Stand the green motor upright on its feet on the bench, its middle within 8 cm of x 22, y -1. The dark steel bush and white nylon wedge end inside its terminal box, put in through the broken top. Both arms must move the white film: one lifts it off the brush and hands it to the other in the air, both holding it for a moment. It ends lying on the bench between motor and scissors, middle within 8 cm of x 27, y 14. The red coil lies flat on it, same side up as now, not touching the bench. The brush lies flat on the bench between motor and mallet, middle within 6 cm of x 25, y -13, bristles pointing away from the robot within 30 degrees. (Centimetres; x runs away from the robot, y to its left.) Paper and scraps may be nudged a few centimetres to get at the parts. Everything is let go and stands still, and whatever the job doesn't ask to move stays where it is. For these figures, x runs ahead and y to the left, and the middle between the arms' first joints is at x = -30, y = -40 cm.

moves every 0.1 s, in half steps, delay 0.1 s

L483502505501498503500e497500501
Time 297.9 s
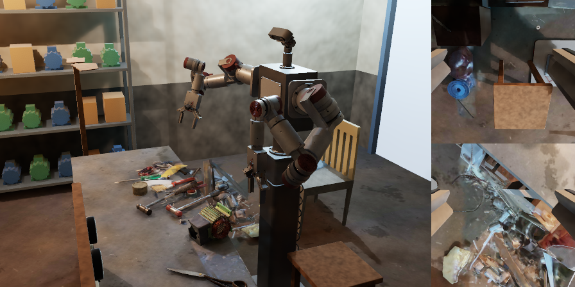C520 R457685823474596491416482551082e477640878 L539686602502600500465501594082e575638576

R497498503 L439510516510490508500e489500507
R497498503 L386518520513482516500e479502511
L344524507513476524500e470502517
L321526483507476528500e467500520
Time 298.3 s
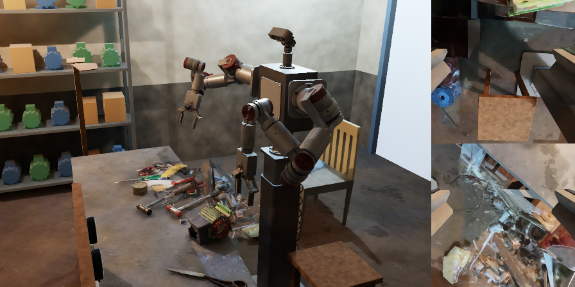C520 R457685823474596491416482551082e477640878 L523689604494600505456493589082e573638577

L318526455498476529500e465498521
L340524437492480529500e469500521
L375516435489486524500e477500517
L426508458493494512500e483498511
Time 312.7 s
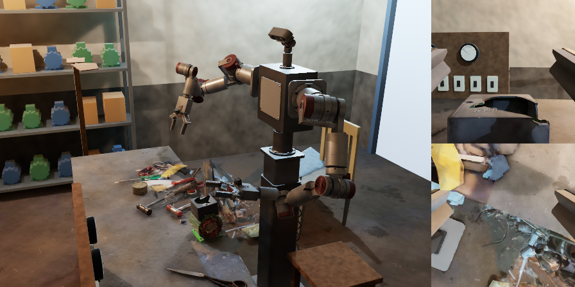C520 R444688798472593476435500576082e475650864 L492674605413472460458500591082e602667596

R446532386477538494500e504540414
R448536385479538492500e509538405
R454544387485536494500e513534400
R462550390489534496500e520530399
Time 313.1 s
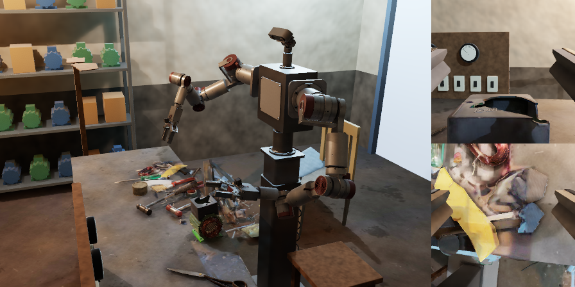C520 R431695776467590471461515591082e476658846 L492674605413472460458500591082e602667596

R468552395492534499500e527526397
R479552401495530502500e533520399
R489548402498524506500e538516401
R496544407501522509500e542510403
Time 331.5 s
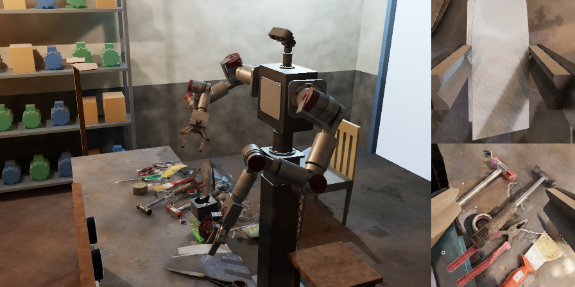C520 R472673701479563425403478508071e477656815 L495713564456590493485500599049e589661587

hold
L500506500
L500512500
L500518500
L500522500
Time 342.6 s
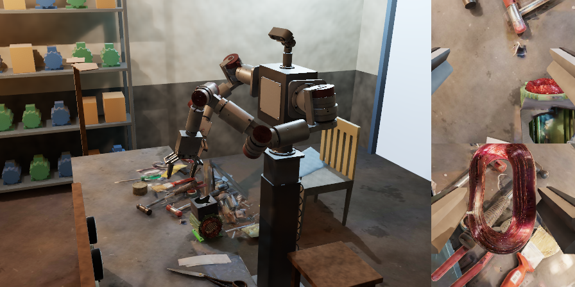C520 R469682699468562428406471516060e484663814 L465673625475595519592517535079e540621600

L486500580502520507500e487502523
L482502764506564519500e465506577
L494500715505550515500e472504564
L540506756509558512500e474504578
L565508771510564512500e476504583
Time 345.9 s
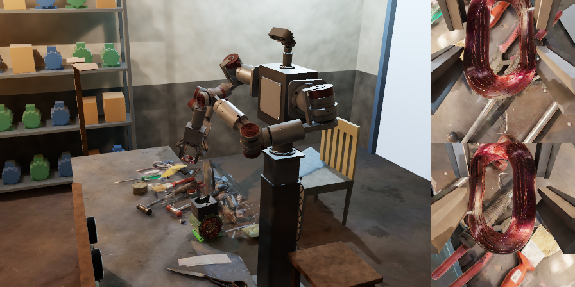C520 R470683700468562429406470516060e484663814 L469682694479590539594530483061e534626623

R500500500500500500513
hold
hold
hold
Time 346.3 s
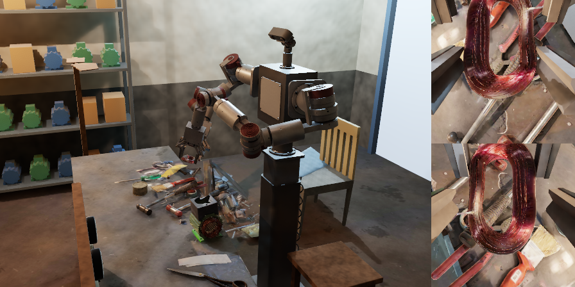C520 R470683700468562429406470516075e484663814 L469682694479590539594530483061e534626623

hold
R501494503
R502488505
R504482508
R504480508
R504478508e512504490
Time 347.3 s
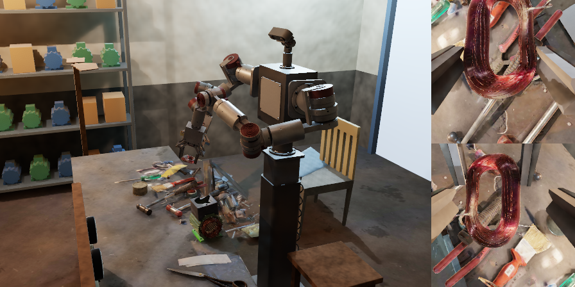C520 R469676702467562429406470517075e485662812 L469682694479590539594530483061e534626623

hold
hold
hold
L498500493502496501490e503504492
L495500473503488497490e506508479
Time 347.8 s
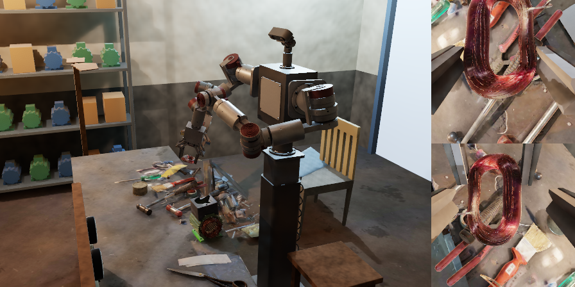C520 R470675703468562429406470517075e485662812 L469682694478590539594530484061e534626622

L488500445507476494490e512508462
L483500417509464493490e519512443
L482500391512454490490e529516427
L485498367513446488490e539516416
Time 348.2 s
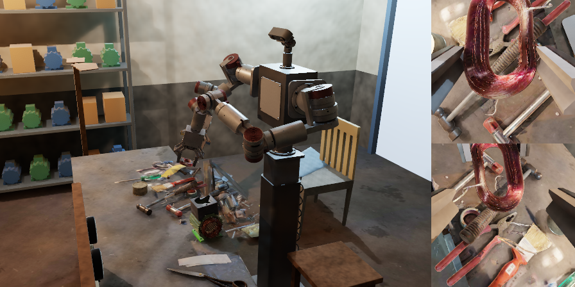C520 R470675703468562429406470517075e485662812 L467682681475589539597525506061e537628613

L489498349513438488490e550514410
L497496335514434490490e561512403
L507490319514432490490e574510402
L519488315514430492490e581504408
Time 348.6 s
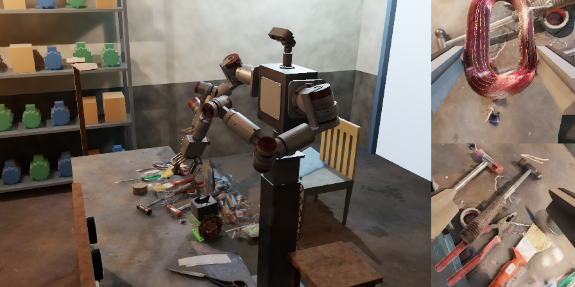C520 R470675703468562429406470517075e485662812 L465680650465587535584514552061e548631595

L530482313511430493490e588498411
L541478319510432495490e591490420
L547472330510436497490e594484430
L553470345506442500490e590480441
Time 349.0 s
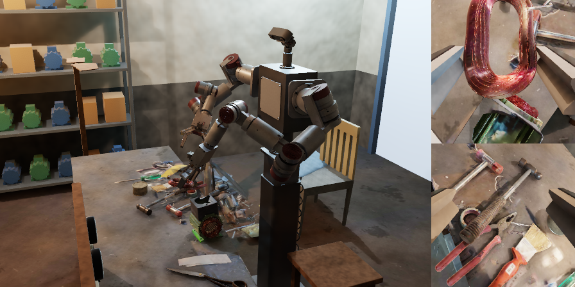C520 R470675703468562429406470517075e485662812 L472676613453586522547504588061e566630578

L554468360504446501490e584478452
L552468383504456501490e573478463
L545472408501464503490e561480473
L535478434501474503490e545484482
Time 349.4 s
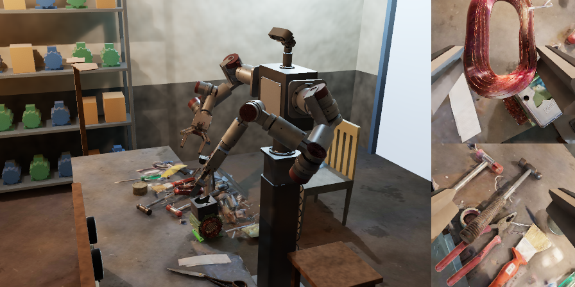C520 R470675703468562429406470517075e485662812 L482669587447584507512500599061e581626568

L523486461500486500490e525490490
L510496484e510494497
hold
hold
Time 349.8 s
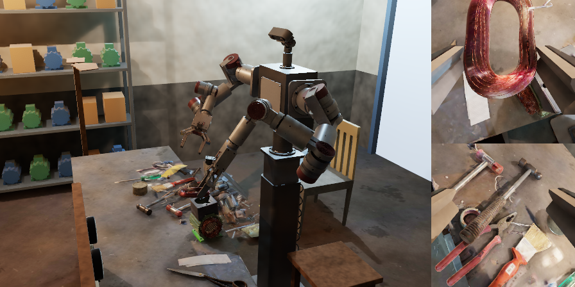C520 R470675703468562429406470517075e485662812 L486666580446584501502500600061e587624566

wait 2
L497506497e504502499
L493528489501494503490e513510500
L491556478501488503490e523518500
L497586467503486499490e532522501
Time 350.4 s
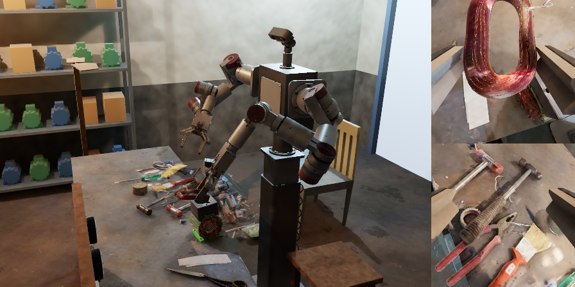C520 R470675703468562429406470517075e485662812 L485670578445583500499499600061e589625566

L504604459502486501490e540526502
L514616456500486500490e549526501
L528626459499488497490e550522503
L536618464496492499490e552518502
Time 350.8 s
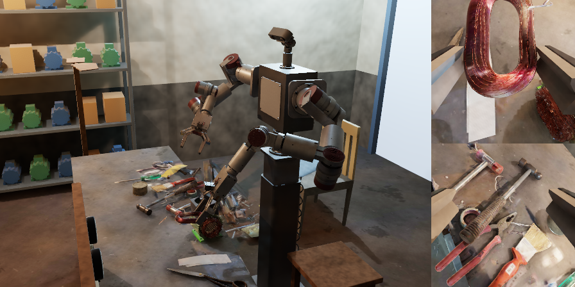C520 R470675703468562429406470517075e485662812 L484689570443582495489498599061e597630566

L545608470496494499490e552512504
L550596480e546508502
L545572489e535504502
L530544494e521502501
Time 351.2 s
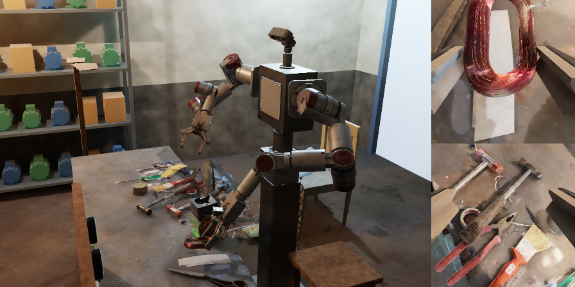C520 R470675703468562429406470517075e485662812 L492710565444582492485500599061e606632567

L514520497e508500501
L504506499
hold
hold
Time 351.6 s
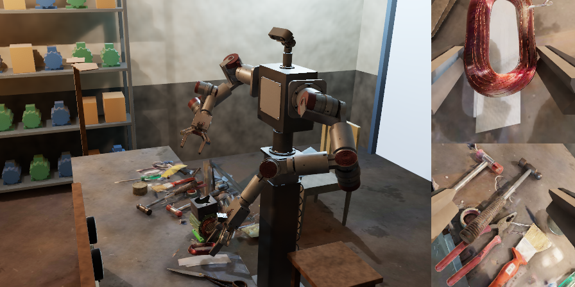C520 R470675703468562429406470517075e485662812 L495714564444583492485500599061e608632567

hold
L501506498
L498512499
L500518500
L500522500
L500524500
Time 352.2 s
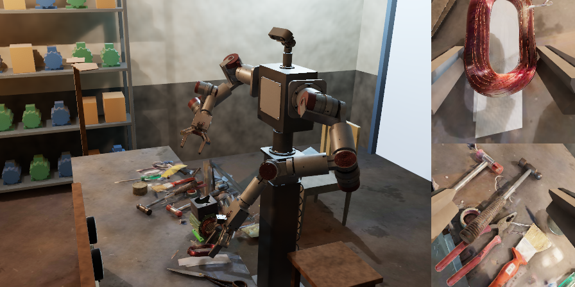C520 R470675703468562429406470517075e485662812 L494716564444582492485500599061e608634567

L499522502
L500518500
L500516500
L500512500
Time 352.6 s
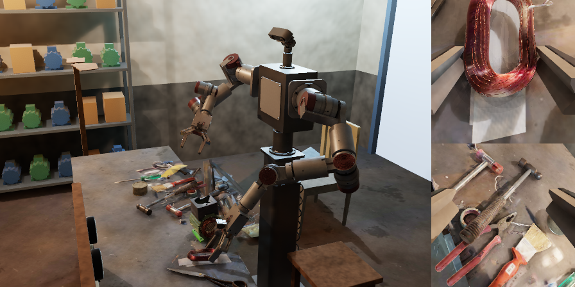C520 R470675703468562429406470517075e485662812 L494720563444582492485500599061e608636568

L500508500
L500504500500500500514
L502502501500500500512
L499502502500500500509
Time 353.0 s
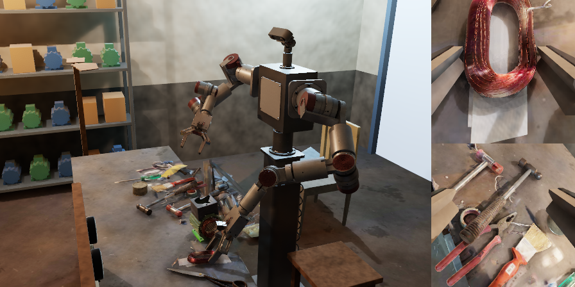C520 R470675703468562429406470517075e485662812 L494721563444582492485500599066e608636569

L500502500
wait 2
L500494500
L500488500
L500484500
L500480500
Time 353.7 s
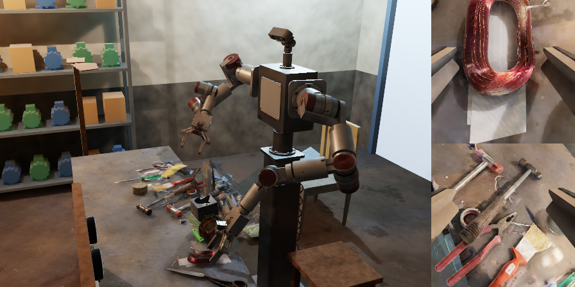C520 R470675703468562429406470517075e485662812 L495721564444582492485500599071e608636569

L500478500
L501478498
L501478498
L501478498
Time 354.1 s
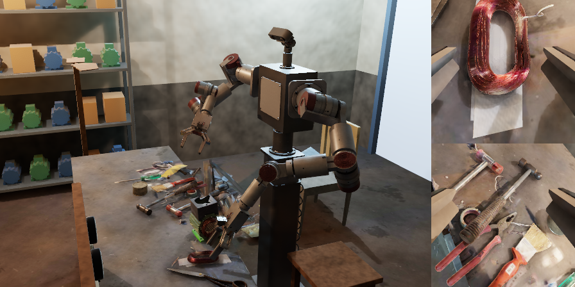C520 R470675703468562429406470517075e485662812 L495716564444582492485500599071e608634568

L498482499
L498484499
L500492500
hold
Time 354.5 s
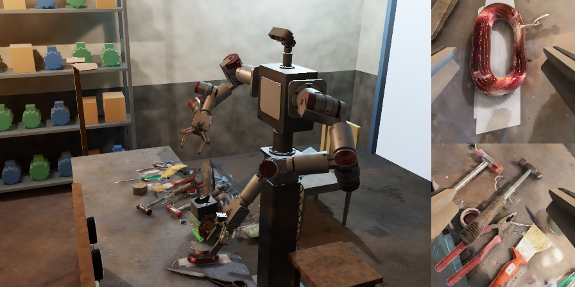C520 R470675703468562429406470517075e485662812 L495713564444582492485500599071e608632567

hold
hold
R499506502501502498500e502502501
R497522509501512492500e508506501
R494546521503522486500e516514502
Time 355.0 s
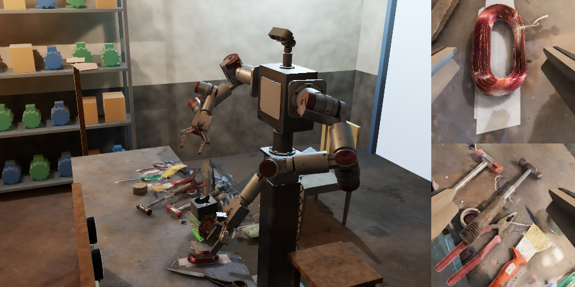C520 R469676703467562429406472519075e485663812 L495713564444582492485500599071e608632567

R493564530504530482500e525518503
R494576538504540478500e529522502
R494580547504544478500e535524502
R498580552503546480500e539526504
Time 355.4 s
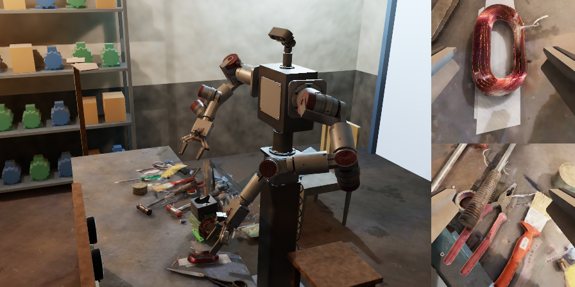C520 R467689710459569440411485543075e490666812 L495713564444582492485500599071e608632567

R501576556501548481500e538526506
R503568555499546485500e536522507
R504558553498542487500e534520506
R507546545497534490500e530516505
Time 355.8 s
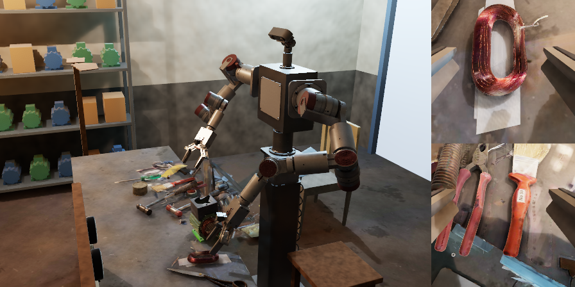C520 R467704722450575456431497572075e497671813 L494713564444582492485500599071e608632567

R507532534498526495500e524512505
R505518521501516498500e515506499
R502508507e507502498
hold
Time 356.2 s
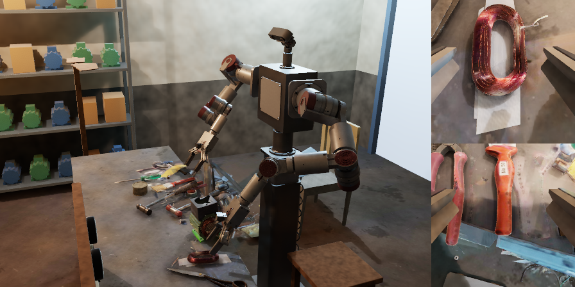C520 R468710728446576464444500583075e502673814 L494713564444582492485500599071e608632567

hold
hold
hold
R502508501498500499460 L501492498
R502516501498500499460 L500486500
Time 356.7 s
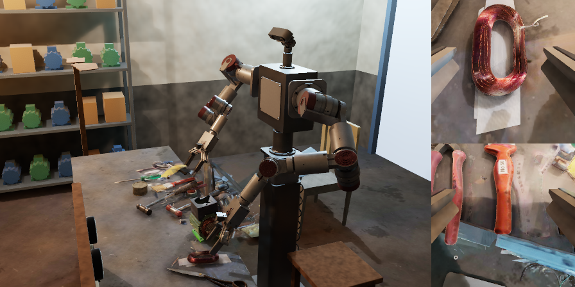C520 R468710728446576464444500583070e502673814 L495713564444582492485500599071e608632567

R499522504500502500471 L500478500
R499524504502502501490 L500474500
R501526503 L499474497
R501526503501502498500 L499474497
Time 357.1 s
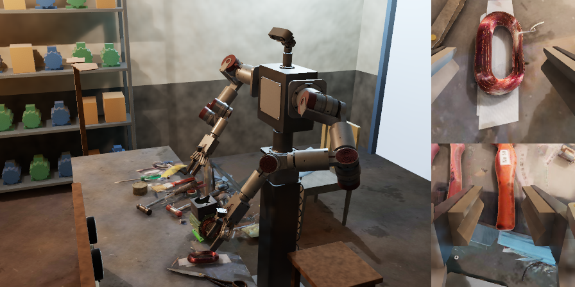C520 R469715728446576464445500583035e503674815 L495708564444583492485500599071e608630566

R501522503 L498472499
R499520502 L500472500
R499514502 L500472500
R499510502 L498472499
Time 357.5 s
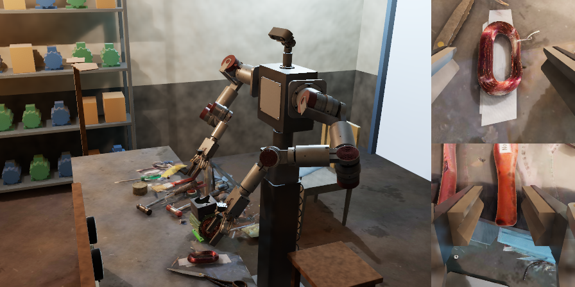C520 R469719728447577465445501584035e504675817 L495703564444583492485500599071e608628565

R500506500 L498472499
R500504500 L498474499
R500502500500500500465 L501474498
R500502500500500500465 L500472500
